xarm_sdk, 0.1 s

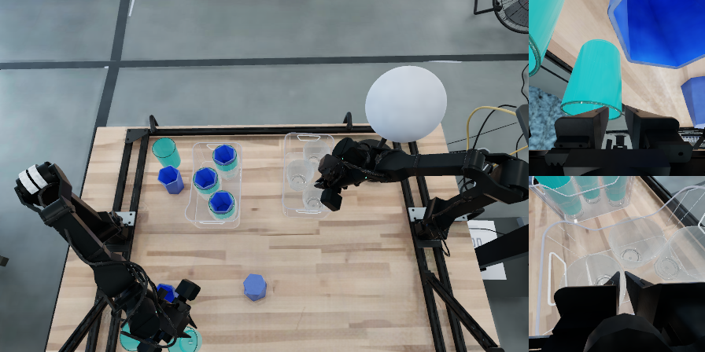R 132 -143 86, 12 62 -78, 95 -31 -10, 6. L -265 211 98, -37 -56 -74, 86 -51 -5, 19. Camera -285 20 1018, 43 0 -90, -1 -100 -1
right.set_servo_cartesian([131.7, -142.5, 85.8, -172.7, -38.5, 67.2])
right.set_gripper_position(69)
left.set_servo_cartesian([-264.9, 210.7, 98.2, -176.1, 41.9, 62.2])
left.set_gripper_position(208)

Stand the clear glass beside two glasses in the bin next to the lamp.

right.set_servo_cartesian([131.7, -142.4, 83.6, -172.7, -38.5, 67.3])
right.set_gripper_position(232)
left.set_servo_cartesian([-264.7, 210.1, 97.8, -176.2, 41.9, 62.1])
left.set_gripper_position(0)
